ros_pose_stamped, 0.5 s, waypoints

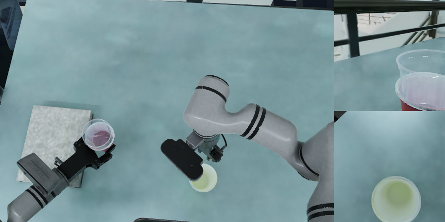R 292 -81 120, -8 -10 -99, 64 76 -13, 25. L 305 192 93, 74 -57 -35, -61 -79 0, 56. Camera 126 6 963, 30 2 -95, 7 -100 0
right_pose: {position: {x: 0.2922, y: -0.0805, z: 0.1198}, orientation: {x: -0.343, y: -0.937, z: 0.060, w: 0.019}}
right_gripper: {position: 0.0247}
left_pose: {position: {x: 0.3046, y: 0.1918, z: 0.0925}, orientation: {x: 0.778, y: -0.262, z: 0.540, w: 0.185}}
left_gripper: {position: 0.0562}

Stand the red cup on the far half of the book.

right_pose: {position: {x: 0.2923, y: -0.0806, z: 0.1198}, orientation: {x: -0.343, y: -0.937, z: 0.060, w: 0.019}}
right_gripper: {position: 0.0252}
left_pose: {position: {x: 0.3359, y: 0.2998, z: 0.0988}, orientation: {x: 0.783, y: -0.241, z: 0.548, w: 0.169}}
left_gripper: {position: 0.0394}
